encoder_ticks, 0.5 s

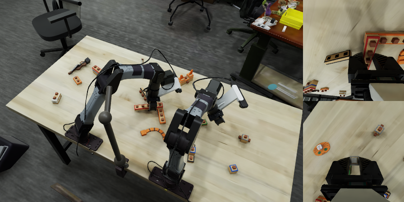R joints -3 88 65 -40 19 42, 372 -329 114, 42 -35 -84, -75 -66 -10, 31. L joints -34 126 102 -73 -1 21, 328 32 23, -9 8 -99, -82 -58 3, 31. Camera -382 -345 1064, 56 29 -78, 47 -88 0
2012,3048,2792,1593,2264,2531,31,1659,3481,3214,1214,2037,2289,31

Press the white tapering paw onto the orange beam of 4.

2065,2724,2556,1614,1947,2187,0,1657,3478,3202,1237,2035,2285,0
